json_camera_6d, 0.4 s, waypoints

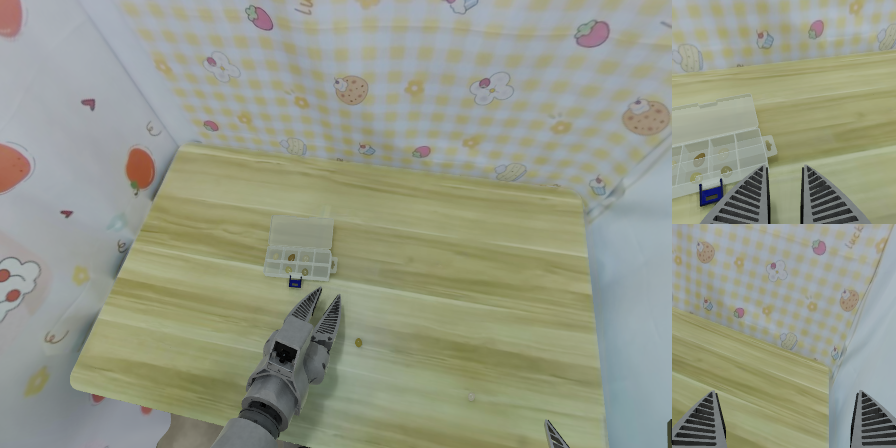R 330 249 417, 8 -72 69, 94 -18 -30, 118. L -17 141 649, 32 -46 83, 93 32 -18, 29. Camera 707, -7 -42 -91
{"right": {"position": [0.330, 0.249, 0.417], "rotation": [-0.337, -0.675, -0.657, 0.938, -0.178, -0.298], "gripper": 0.118}, "left": {"position": [-0.017, 0.141, 0.649], "rotation": [0.185, -0.829, -0.527, 0.928, 0.323, -0.183], "gripper": 0.029}}

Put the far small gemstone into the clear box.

{"right": {"position": [0.330, 0.249, 0.417], "rotation": [-0.337, -0.675, -0.657, 0.938, -0.178, -0.298], "gripper": 0.118}, "left": {"position": [0.037, 0.240, 0.622], "rotation": [0.056, -0.791, -0.610, 0.967, 0.196, -0.165], "gripper": 0.030}}
